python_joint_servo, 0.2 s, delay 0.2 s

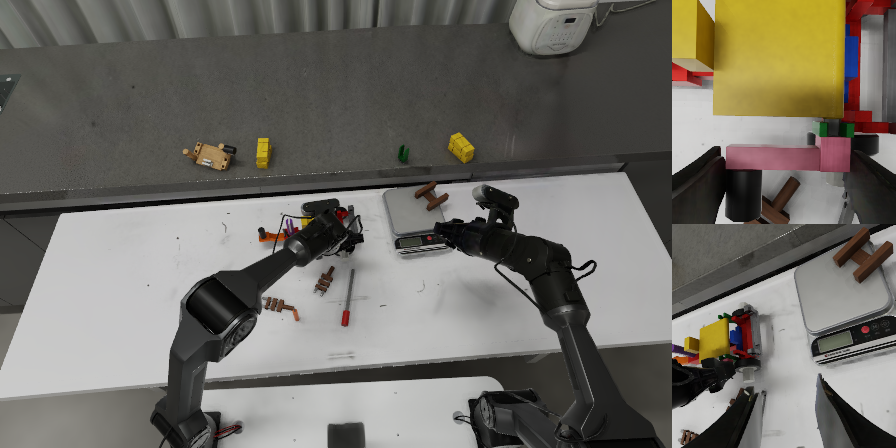R joints -1 62 -54 30 46 0, 304 -214 246, 63 36 -69, -2 -88 -48, 29. L joints -42 117 -91 19 53 -57, 379 24 72, 37 4 -93, 8 -100 -1, 65. Camera -98 10 933, 53 -1 -85, -5 -100 -2
right.servo_j([-0.010, 1.087, -0.943, 0.525, 0.795, -0.008])
right.gripper.move(0.029)
left.servo_j([-0.732, 2.046, -1.585, 0.326, 0.932, -0.990])
left.gripper.move(0.065)

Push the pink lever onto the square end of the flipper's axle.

left.servo_j([-0.732, 2.048, -1.588, 0.333, 0.929, -0.997])
left.gripper.move(0.030)
